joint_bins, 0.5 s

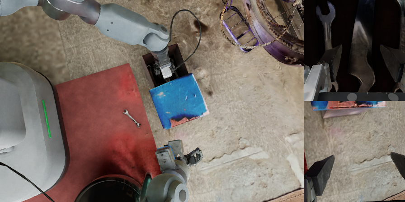R joints 36 33 -102 94 31 -18 -23, 544 -276 283, 40 20 -89, 92 -3 40, 81. L joints 8 -80 63 -24 -17 7 43, 587 90 36, 12 -26 -96, -99 -7 -11, 54. Camera 429 -201 1110, 5 17 -98, 96 -27 0

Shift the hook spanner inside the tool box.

128 128 128 128 128 128 128 203 130 120 130 146 130 118 129 135
